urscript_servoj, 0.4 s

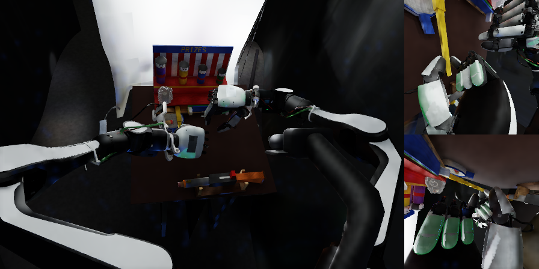R joints -29 -79 103 -65 65 6, 451 -55 81, -68 52 -51, -42 -85 -31, 28, tips 45 99 69, 47 46 72, 21 76 6, 35 73 -11, 48 72 -25. L joints 31 -60 57 89 -31 38, 403 54 57, 18 0 -98, -5 -100 -1, 9, tips 31 -88 70, 31 -52 72, 20 -73 13, 36 -71 1, 49 -73 -16. Camera -34 159 800, 52 -20 -83, -16 -98 13
servoj([-0.5139, -1.3861, 1.7972, -1.1405, 1.1277, 0.1021]) # right
rq_move(178) # right
set_thumb([0.045, 0.099, 0.069]) # right
set_index([0.047, 0.046, 0.072]) # right
set_middle([0.021, 0.076, 0.006]) # right
set_ring([0.035, 0.073, -0.011]) # right
set_little([0.048, 0.072, -0.025]) # right
servoj([0.5445, -1.0463, 1.0031, 1.5551, -0.5381, 0.6546]) # left
rq_move(232) # left
set_thumb([0.031, -0.088, 0.070]) # left
set_index([0.031, -0.052, 0.072]) # left
set_middle([0.020, -0.073, 0.013]) # left
set_ring([0.036, -0.071, 0.001]) # left
set_little([0.049, -0.073, -0.016]) # left

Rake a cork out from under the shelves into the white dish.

rq_move(160) # right
set_thumb([0.045, 0.099, 0.068]) # right
servoj([0.5471, -1.0084, 0.9492, 1.5539, -0.5232, 0.6507]) # left
rq_move(255) # left
set_thumb([0.031, -0.089, 0.070]) # left
set_index([0.031, -0.051, 0.072]) # left
